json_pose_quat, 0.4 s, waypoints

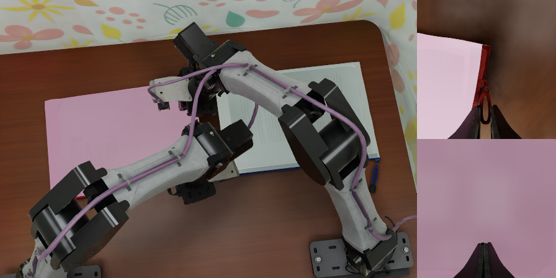R 353 15 21, -4 42 -91, 100 7 -1, 0. L 180 28 32, -4 21 -98, -97 -25 -2, 8. Camera 12 -4 1018, 25 -3 -97, -10 -99 0
{"right": {"position": [0.353, 0.015, 0.021], "rotation": [0.163, -0.666, -0.714, -0.144], "gripper": 0.000}, "left": {"position": [0.180, 0.028, 0.032], "rotation": [0.073, -0.787, 0.608, 0.079], "gripper": 0.008}}

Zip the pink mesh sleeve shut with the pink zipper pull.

{"right": {"position": [0.352, 0.012, 0.015], "rotation": [0.158, -0.665, -0.716, -0.139]}, "left": {"position": [0.182, -0.002, 0.038], "rotation": [0.049, -0.790, 0.608, 0.061], "gripper": 0.000}}
